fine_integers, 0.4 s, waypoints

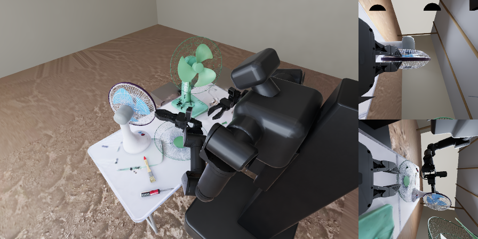R 315 -240 108, 17 96 -22, 98 -17 0, 40. L 502 81 253, 91 40 12, 41 -91 -10, 17. Camera -74 558 945, 46 -53 -71, -76 -65 0
31514,-24042,10823,-15111,-12688,-12103,3970,50173,8140,25300,-18396,-2936,-20378,1676

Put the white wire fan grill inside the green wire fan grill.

31452,-23957,10904,-15079,-12572,-12105,3893,50179,8235,25299,-18464,-2998,-20257,3013
